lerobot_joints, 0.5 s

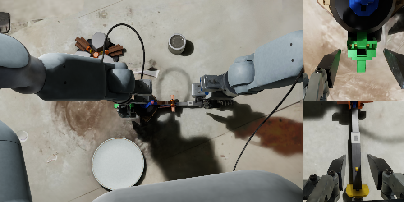R joints 16 60 -123 85 63 -5 -4, 333 -179 49, 2 27 -96, 100 -10 -1, 33. L joints -12 -77 110 -80 -60 35 9, 355 71 48, 0 -1 -100, -100 8 0, 61. Camera 117 19 1204, 20 -3 -98, -14 -99 0
{"right_j1.pos": 15.6, "right_j2.pos": 60.5, "right_j3.pos": -123.3, "right_j4.pos": 85.5, "right_j5.pos": 63.0, "right_j6.pos": -4.7, "right_j7.pos": -4.2, "right_grip.pos": 33, "left_j1.pos": -11.5, "left_j2.pos": -77.1, "left_j3.pos": 109.7, "left_j4.pos": -79.9, "left_j5.pos": -60.5, "left_j6.pos": 34.8, "left_j7.pos": 9.4, "left_grip.pos": 60}

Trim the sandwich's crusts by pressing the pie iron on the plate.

{"right_j1.pos": 12.0, "right_j2.pos": 62.0, "right_j3.pos": -122.8, "right_j4.pos": 81.0, "right_j5.pos": 62.6, "right_j6.pos": -2.6, "right_j7.pos": -4.7, "right_grip.pos": 34, "left_j1.pos": -10.9, "left_j2.pos": -79.5, "left_j3.pos": 112.2, "left_j4.pos": -77.5, "left_j5.pos": -62.8, "left_j6.pos": 33.1, "left_j7.pos": 8.6, "left_grip.pos": 61}
